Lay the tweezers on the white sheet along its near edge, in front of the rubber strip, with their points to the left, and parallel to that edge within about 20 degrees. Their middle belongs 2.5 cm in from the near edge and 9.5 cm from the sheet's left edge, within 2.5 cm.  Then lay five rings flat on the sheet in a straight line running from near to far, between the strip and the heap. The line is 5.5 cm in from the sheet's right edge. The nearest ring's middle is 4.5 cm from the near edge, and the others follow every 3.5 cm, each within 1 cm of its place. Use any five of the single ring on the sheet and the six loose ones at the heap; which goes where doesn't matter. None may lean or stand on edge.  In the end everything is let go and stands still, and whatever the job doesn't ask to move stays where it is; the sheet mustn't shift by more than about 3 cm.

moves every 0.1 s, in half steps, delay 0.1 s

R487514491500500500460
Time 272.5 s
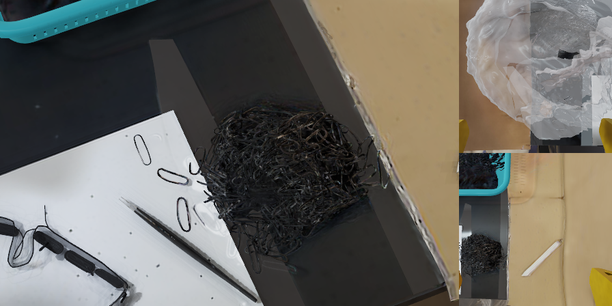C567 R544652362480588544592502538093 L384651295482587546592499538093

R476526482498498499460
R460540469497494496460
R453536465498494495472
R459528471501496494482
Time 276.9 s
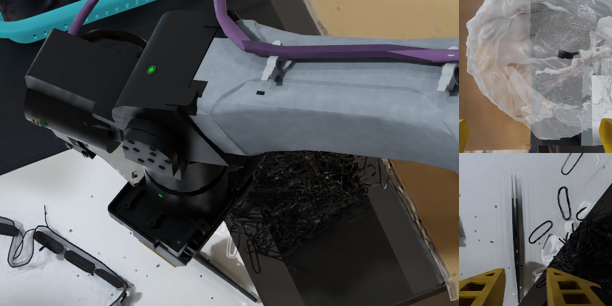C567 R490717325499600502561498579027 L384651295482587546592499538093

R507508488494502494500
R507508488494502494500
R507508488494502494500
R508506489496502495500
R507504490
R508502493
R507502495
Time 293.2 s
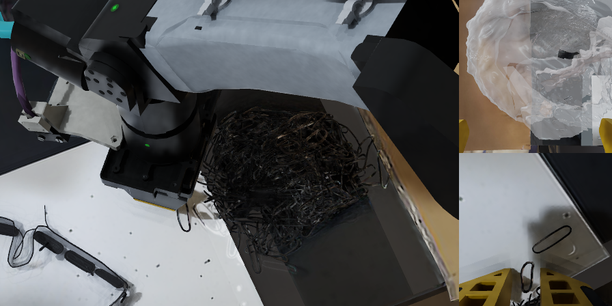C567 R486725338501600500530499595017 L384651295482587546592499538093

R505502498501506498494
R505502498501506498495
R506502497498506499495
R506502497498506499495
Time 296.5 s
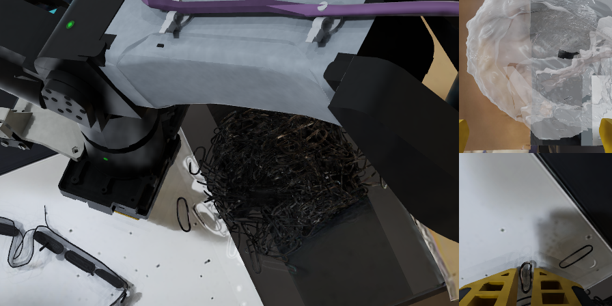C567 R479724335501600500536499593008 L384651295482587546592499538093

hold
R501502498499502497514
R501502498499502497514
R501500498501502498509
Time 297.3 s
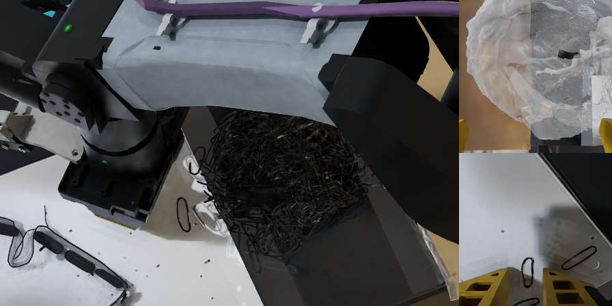C567 R479724334502600500537499593021 L384651295482587546592499538093

R500452500
R502442505503514504500
R504436509507526508500
R508438511509536512500
R510436515515544515500
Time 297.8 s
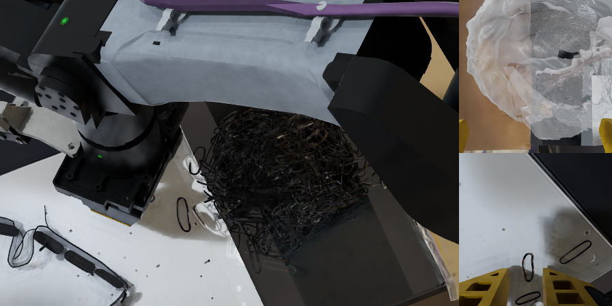C567 R479722334501600500542499591021 L384651295482587546592499538093

R515442519516548516500
R513452525519550515500
R508460532520550518500
R505460537522550519500
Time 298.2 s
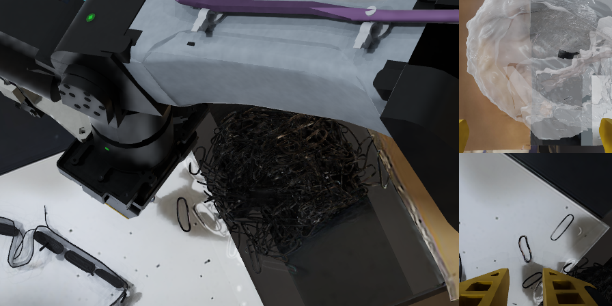C567 R481718335498600505560498580021 L384651295482587546592499538093

R505462541524552520500
R506462544524552522500
R507466547524554522500
R506466549524554522500
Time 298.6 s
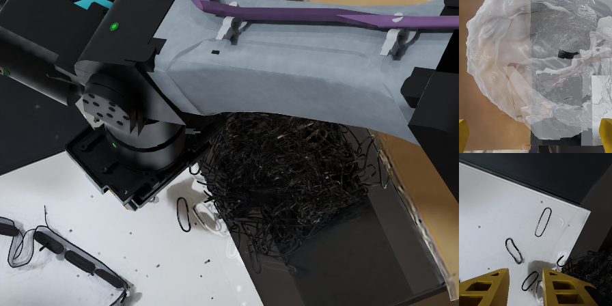C567 R483717337496599511576496565021 L384651295482587546592499538093

R503474549524554522500
R504482548525552520500
R495492538522538519500
R487494532519526515500
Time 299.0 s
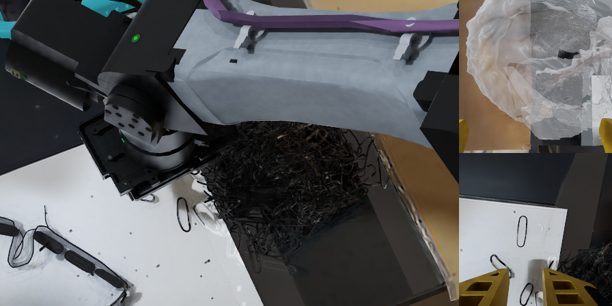C567 R484719340495598519589496546021 L384651295482587546592499538093

R483492527517516514500
R483494523515510510500
R487500520512508507500
R489504517509506505500
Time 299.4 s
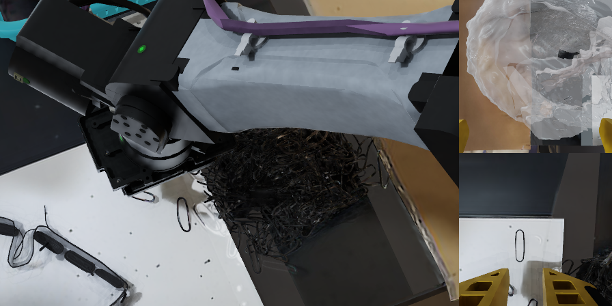C567 R483721342492597523592499538021 L384651295482587546592499538093

R491506513508504502500
R492508511508502502500
R493510510508502502500
R494506511508502502500
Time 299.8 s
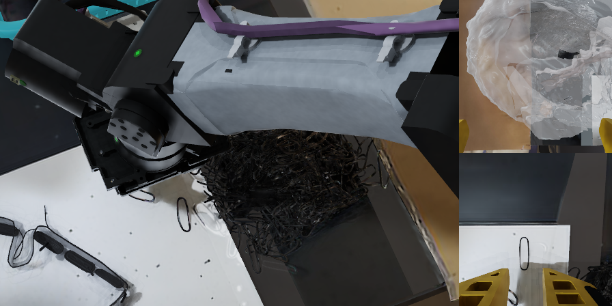C567 R482722342491597524593500538021 L384651295482587546592499538093

R494504511507502499500
R494502511507502499500
R494498511509502500500
R493494512508502502500
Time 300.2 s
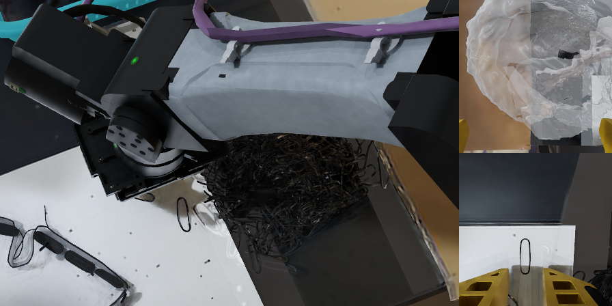C567 R481724342491597524593499538021 L384651295482587546592499538093

R495492513508502502500
R495492513508502502500
R497492514508502502500
R497492514508502502500
R498492512508502502500
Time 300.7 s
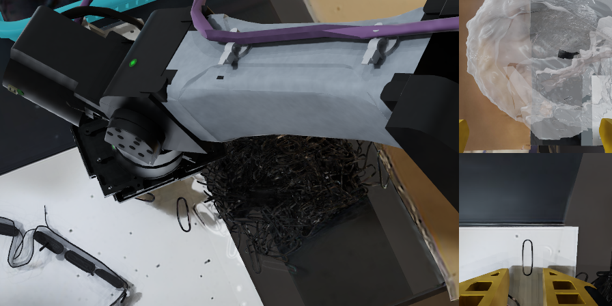C567 R481724342491597524593499538021 L384651295482587546592499538093

R498492512506502501500
R498492512507502499500
R499492511507502499500
R499492511507502499500
R498492512507502499500
R499492511506502501500
R498470512507502499500
R499448511507502499500
R501432514508502502500
R507418517508502502500
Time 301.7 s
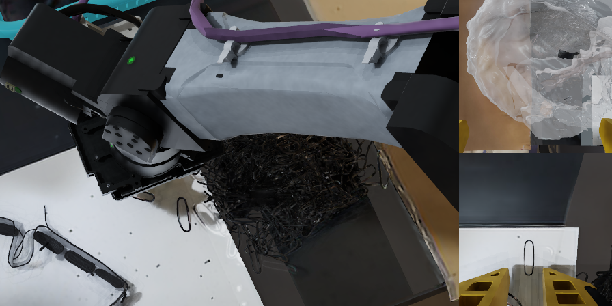C567 R480723342491597524593499538021 L384651295482587546592499538093

R517434518508502502500
R524450522510502503500
R515474519510502503500
R509492516508502502500
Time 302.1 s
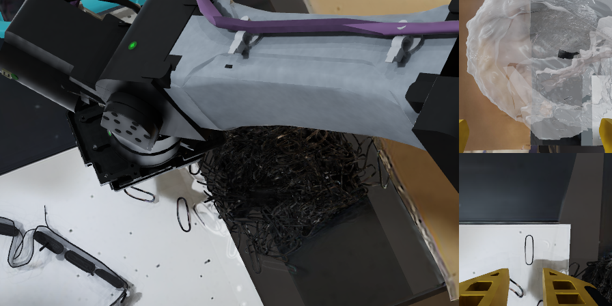C567 R481719342491597524593500538021 L384651295482587546592499538093

R501498514508500502500
R496500516508500502500
R491504516510500503500
R492508514508500502500
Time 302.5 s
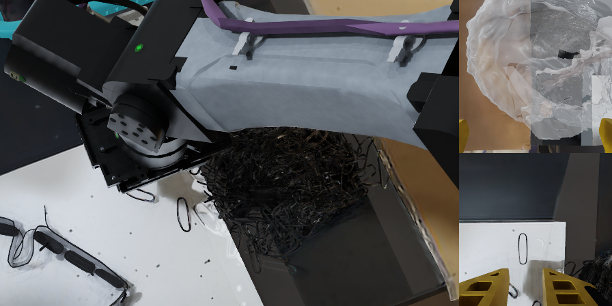C567 R482720342492597524593499537021 L384651295482587546592499538093

R495508513506500501500
R494508515507502499500
R492508514506502501500
R495506513508502502500
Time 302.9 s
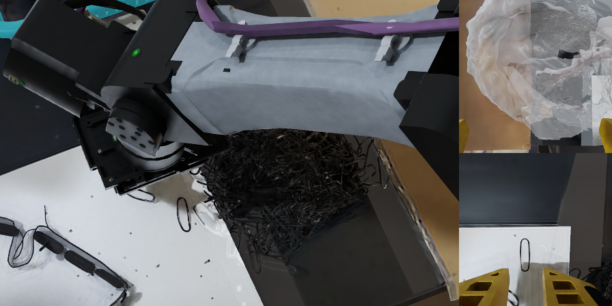C567 R481722343491597524593499537021 L384651295482587546592499538093

R493502512508502502500
R493500512508502502500
R493498512508502502500
R496498512507500499500
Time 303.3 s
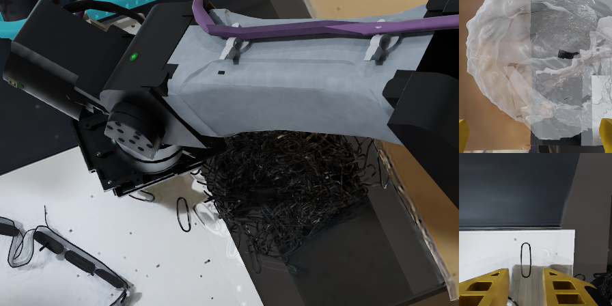C567 R481724343491597524593500537021 L384651295482587546592499538093

R496496512507502499500
R499496511507502499500
R497494510506502501500
R496492512508502502500
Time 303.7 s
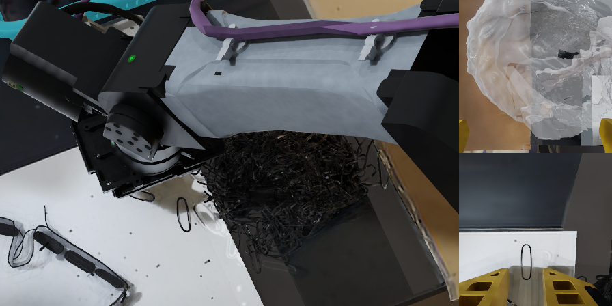C567 R481724343491597524593499537021 L384651295482587546592499538093

R496492512508502502500
R496492512508502502500
R499492511507502499500
R499492511507502499500
R500492509506500501500
R498492508
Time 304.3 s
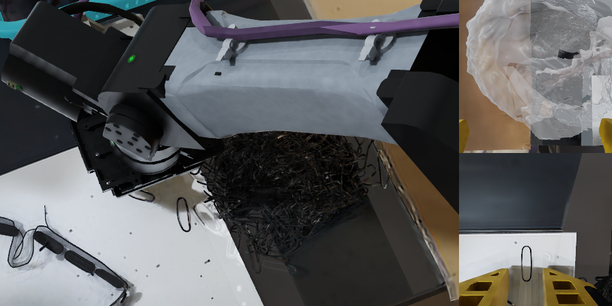C567 R481724343491596525593499537021 L384651295482587546592499538093

R498492508
R498496508
R498498508
R500500509
R501500507
R501500507
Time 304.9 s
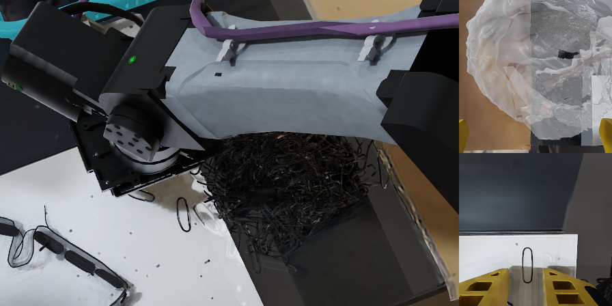C567 R480725343490596525593500537021 L384651295482587546592499538093

R501498507
R501498507504500500495
R501498507505500498495
R501498507505500498492
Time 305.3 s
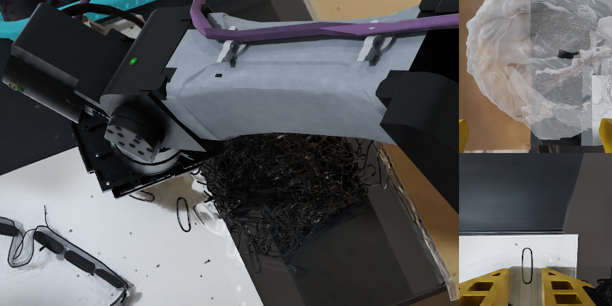C567 R480725343490596525593500537019 L384651295482587546592499538093

R501496507505500498493
R501496507504500500494
R501496507504500500495
R501498507504500500495
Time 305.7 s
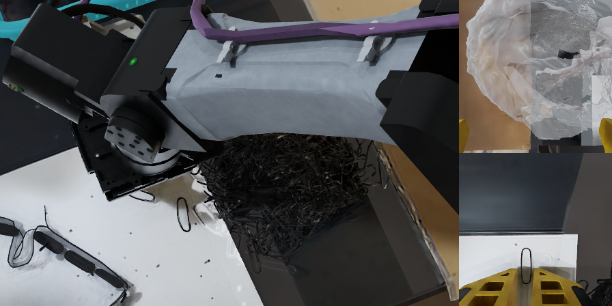C567 R480725343490596525593500537008 L384651295482587546592499538093

R499496506504500500495
R499496506504500500495
R501496507504500500495
R501474507504500500506
R499452506
R499446506504486500500
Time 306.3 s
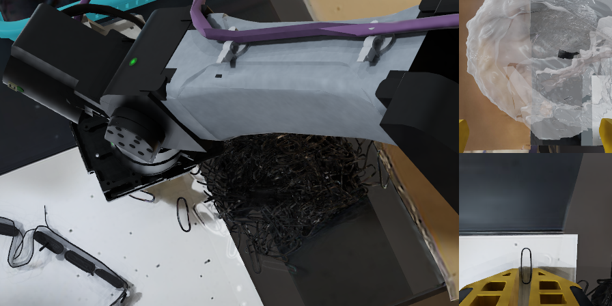C567 R481725343491596525593499537006 L384651295482587546592499538093

R496440507506470501500
R496440507505456503500
R496440507504446505500
R496442503502442505500
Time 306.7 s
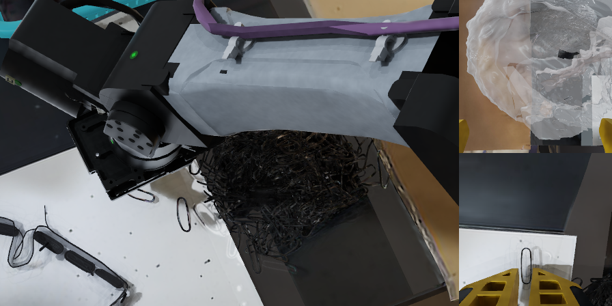C567 R480722343489596525588498547006 L384651295482587546592499538093

R498448504500440504500
R500452500500440504500
R500454496500438504500
R501456494500438504500
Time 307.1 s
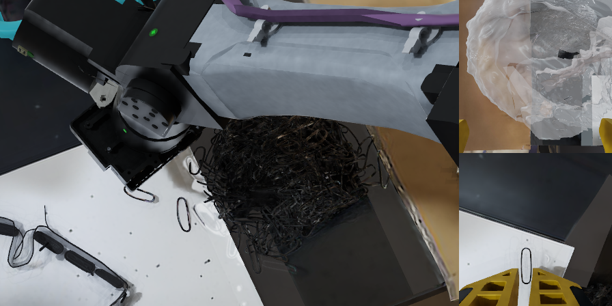C567 R480719344483596522573498568006 L384651295482587546592499538093

R502462492500436504500
R502474492500436504500
R502484492499438506500
R498496492501454507500
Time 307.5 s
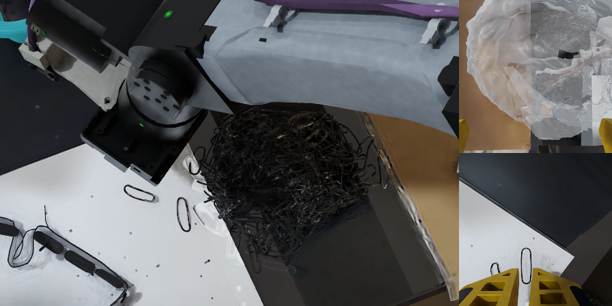C567 R480718344479596516552498585006 L384651295482587546592499538093

R490504493501468507500
R482506495501480510500
R479498500501486510500
R479504500500490509500
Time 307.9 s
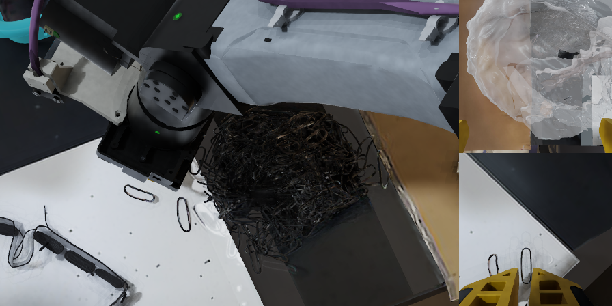C567 R481720342477597512541498591006 L384651295482587546592499538093

R481508501499492506500
R482514499499494506500
R483512498499494506500
R481510497500494509500
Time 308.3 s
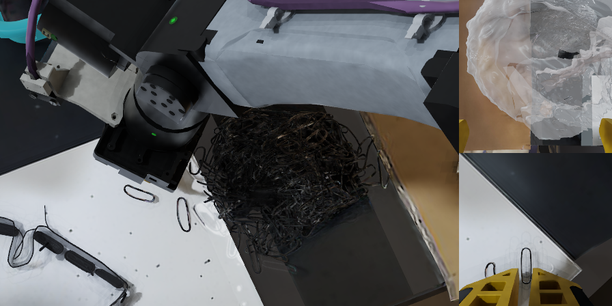C567 R480722343477597512540498591006 L384651295482587546592499538093

R480512496499494506500
R481508497499494506500
R484502496499494506500
R485496499499494506500
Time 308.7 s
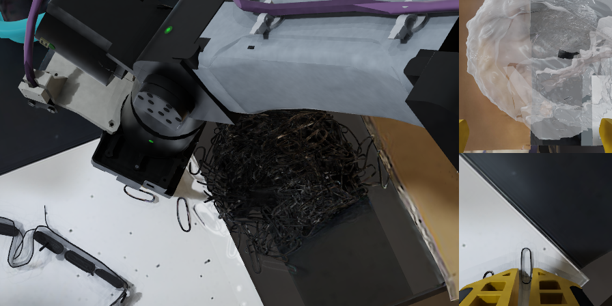C567 R479724343477597512540498592006 L384651295482587546592499538093

R486494497499494506500
R486494497499494506500
R486494497499494506500
R486494497499494506500
R488494498499494506500
R488494498499494506500
R488494498499494506500
R489494499499496506500
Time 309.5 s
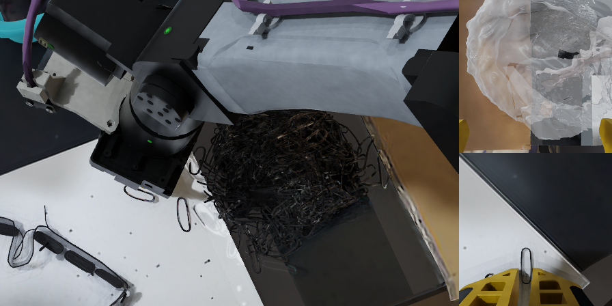C567 R479724343476596512540498592006 L384651295482587546592499538093

R490494497499496506500
R490496497500496504500
R490496497500496504500
R493496496500496504500
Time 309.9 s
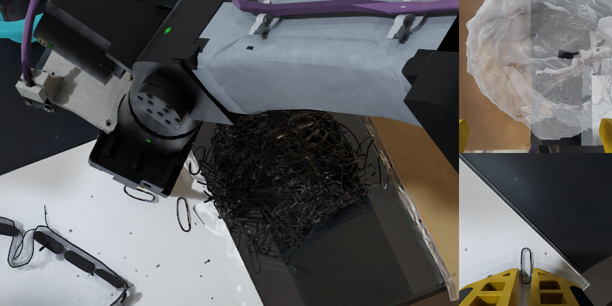C567 R478724343476596512540498592006 L384651295482587546592499538093

R492496498500496504500
R494496499
R494496499
R495496497
R495496497
R495496497
R495496497
R495496497
R495496497
R494494499
R496494500
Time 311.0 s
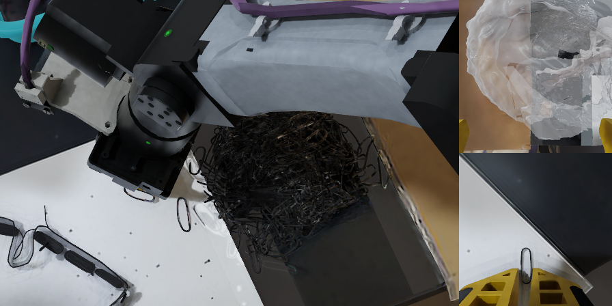C567 R478724342475596512539499592006 L384651295482587546592499538093

R497494501
R497494501
R497494501
R497494501500498500516
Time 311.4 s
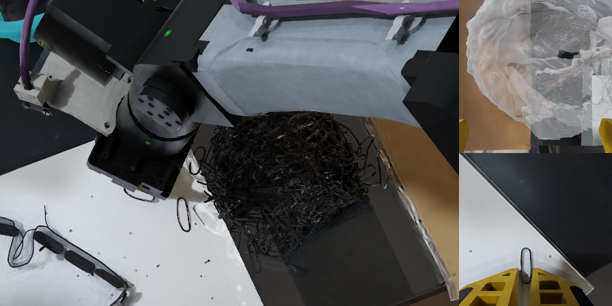C567 R478724342474596511538499592006 L384651295482587546592499538093

R499496502500500500516
R499494502500500500511
R499496502
R499494502
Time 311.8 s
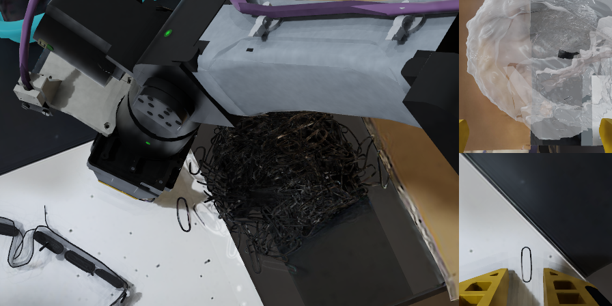C567 R478724342474596511538499593022 L384651295482587546592499538093

R499494502
R499474502
R499450502
R505438498496514498500
R510426494495526497500
R520430488491540495500
R525438487489550492500
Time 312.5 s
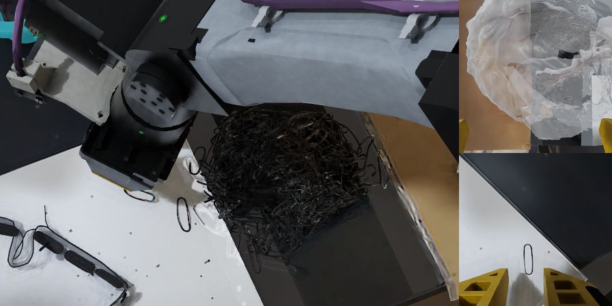C567 R477719342475596511542501591022 L384651295482587546592499538093

R532448488489558487500
R535454489487562486500
R540456490490562485500
R544460490491564484500
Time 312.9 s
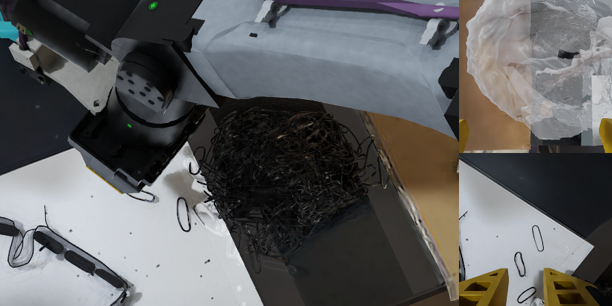C567 R478715339479597508558506581022 L384651295482587546592499538093

R545462488491564484500
R545462488492564485500
R548466487492564485500
R548468487492564485500
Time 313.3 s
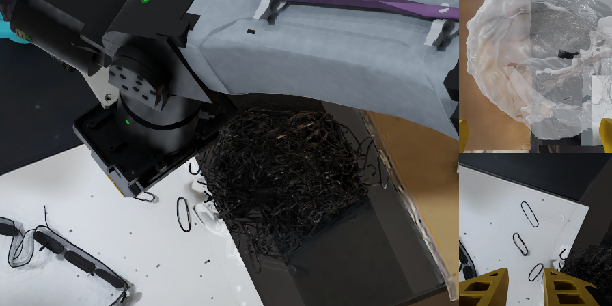C567 R483713336488599504580507560022 L384651295482587546592499538093

R546470486495564484500
R546470486495562484500
R547480485495560484500
R549488485494558485500
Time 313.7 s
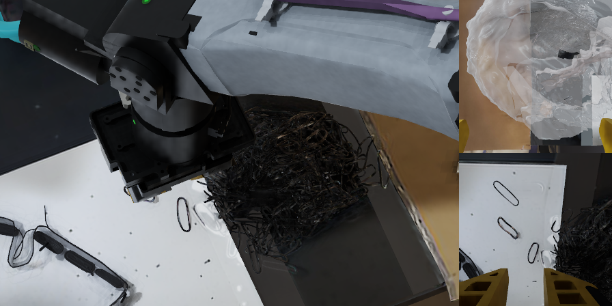C567 R487713333495600500593504537022 L384651295482587546592499538093

R536502488498544487500
R529512488498530487500
R518516492499520490500
R512510495502514492500
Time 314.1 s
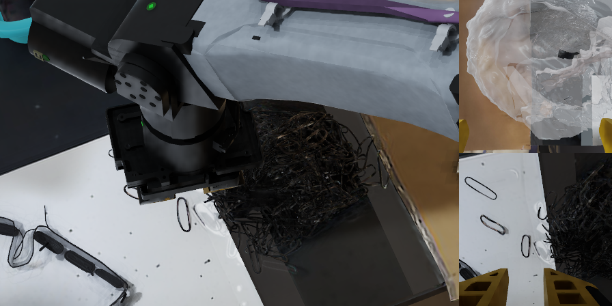C567 R490714332498600498598502520022 L384651295482587546592499538093

R509516496502510492500
R508518498502508492500
R509522500500508491500
R509524500500508491500
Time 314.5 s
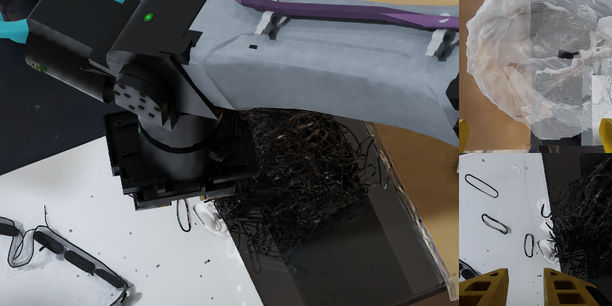C567 R489715331497600498598503519022 L384651295482587546592499538093

R509528500500508491500
R508526498500508491500
R510522499500508491500
R512516499500506491500
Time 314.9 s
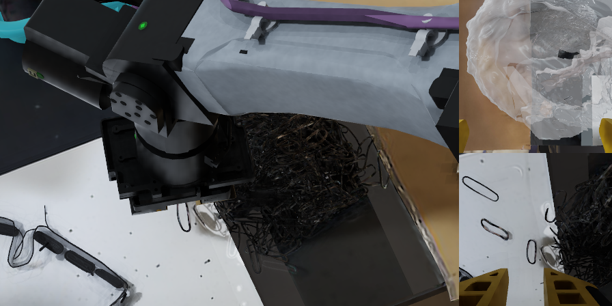C567 R488718331497600498598503518022 L384651295482587546592499538093

R513512500500506491500
R516512500500506491500
R516512500501506489500
R516512500499506488500
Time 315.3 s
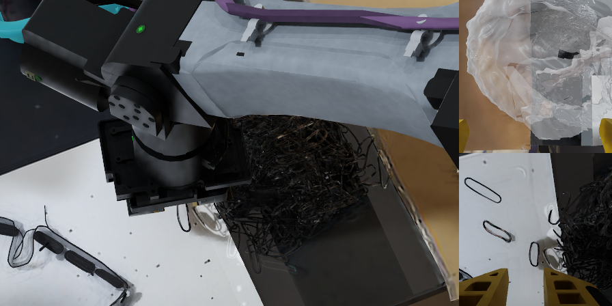C567 R487718331497600499598503518022 L384651295482587546592499538093

R516510500499506490500
R516510500500508491500
R516508500500508491500
R516508500500508491500
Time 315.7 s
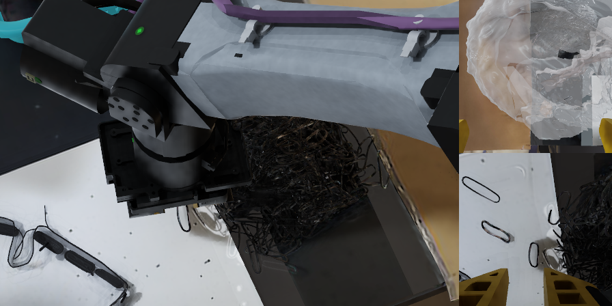C567 R488719331497600499598503518022 L384651295482587546592499538093

R516506500500506491500
R516506500500506491500
R516506500500506491500
R516506500500506491500
R516506500500506491500
R516506500500506491500
R514514499500506491500
R514518496500504491500
R512520495500502491500
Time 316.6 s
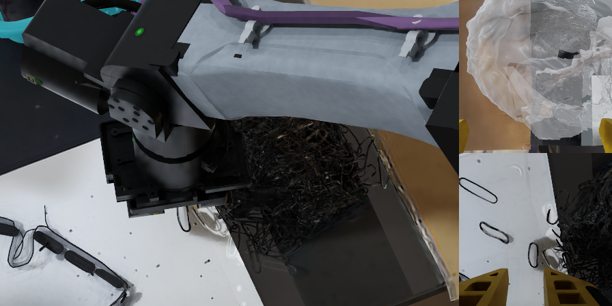C567 R488719330498600498599502516022 L384651295482587546592499538093

R508520498501502494500
R504518502
R503518504
R500516504
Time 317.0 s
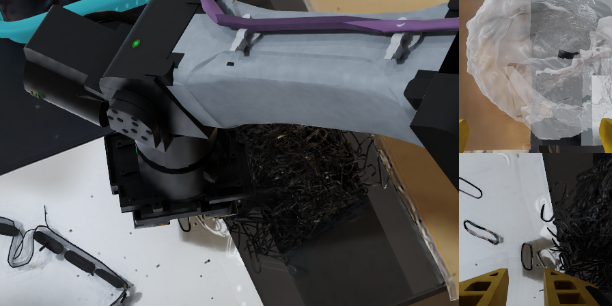C567 R489722329500600497599500515022 L384651295482587546592499538093

R500516504
R499512506
R501508507
R502506505
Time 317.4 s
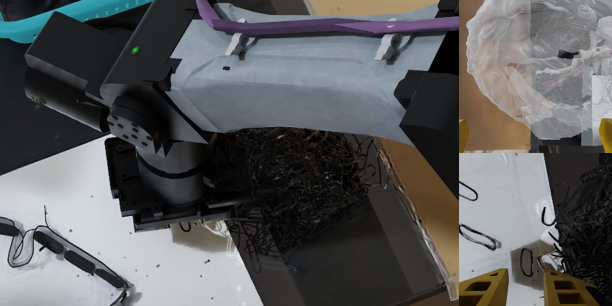C567 R489724329501600497599500515022 L384651295482587546592499538093

R502504505
R502504505
R502504505
R502504505
R502504505
R502504505
R502504505
R503502504
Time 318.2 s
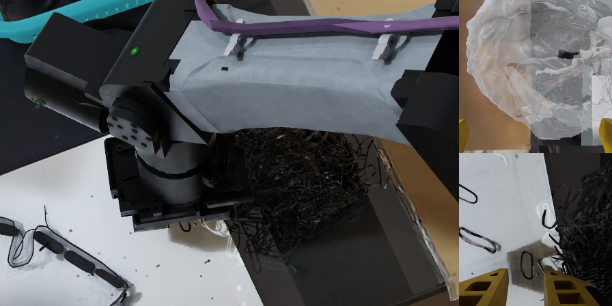C567 R489724329501600497599500515022 L384651295482587546592499538093

hold
hold
hold
R502504501
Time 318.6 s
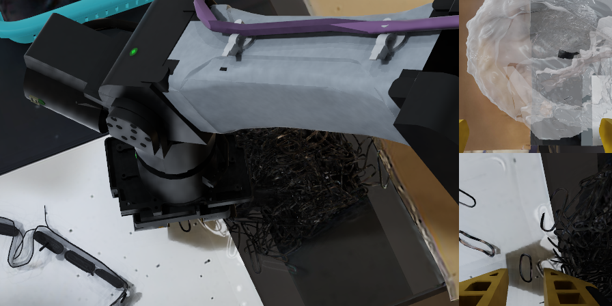C567 R489724330501600498599499515022 L384651295482587546592499538093

R500508500
R500508500
R500508500
R500504500
hold
